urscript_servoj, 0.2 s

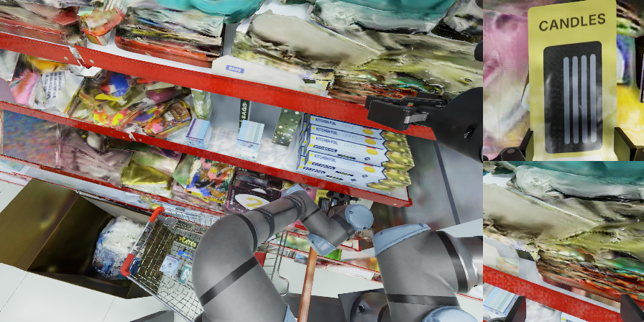R joints -9 -31 -126 -99 34 73, 372 -307 412, 84 0 -54, 2 -100 2, 88. L joints -152 -171 -46 -41 101 -41, 345 -434 -240, 26 -10 -96, -34 -94 0, 74. Camera 130 -12 655, 50 -10 -86, -11 -99 5
servoj([-0.1495, -0.5475, -2.2065, -1.7294, 0.5867, 1.2692]) # right
rq_move(0) # right
servoj([-2.6469, -2.9764, -0.8105, -0.7141, 1.7591, -0.7174]) # left
rq_move(39) # left

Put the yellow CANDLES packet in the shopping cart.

servoj([-2.6481, -2.9722, -0.8133, -0.7118, 1.7605, -0.7194]) # left
rq_move(155) # left
